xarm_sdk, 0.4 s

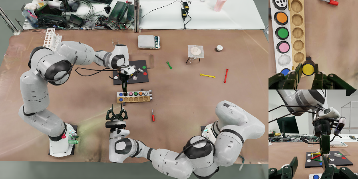R 150 145 170, 100 3 1, 3 -100 0, 56. L 275 97 103, -55 -4 -84, -84 -3 55, 29. Camera -300 28 1286, 45 0 -89, 0 -100 0
right.set_servo_cartesian([149.6, 145.2, 169.6, 34.5, -89.6, 147.4])
right.set_gripper_position(543)
left.set_servo_cartesian([274.6, 96.6, 103.4, 146.9, -1.3, -87.4])
left.set_gripper_position(280)

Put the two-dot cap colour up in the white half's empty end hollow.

right.set_servo_cartesian([174.2, 145.3, 170.0, 39.1, -89.7, 142.6])
right.set_gripper_position(539)
left.set_servo_cartesian([292.0, 103.3, 87.9, 169.2, 0.2, -87.5])
left.set_gripper_position(2)
